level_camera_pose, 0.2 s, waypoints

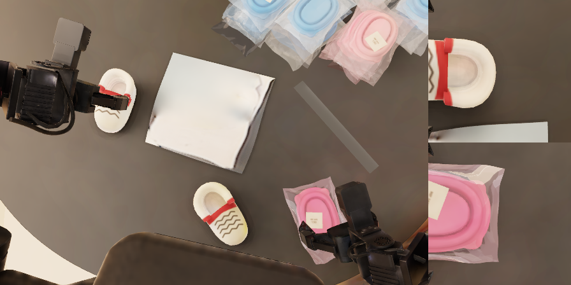R 255 784 -22, -8 95 29, 95 -1 30, 103. L -254 730 258, 10 94 32, 95 0 -31, 103. Camera 824, 0 98 19, 100 0 0
R564696245492595529595499530103 L436682315510594532595500469103

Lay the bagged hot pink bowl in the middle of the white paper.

R563701246492595529596500529103 L436682315510594532595500470103
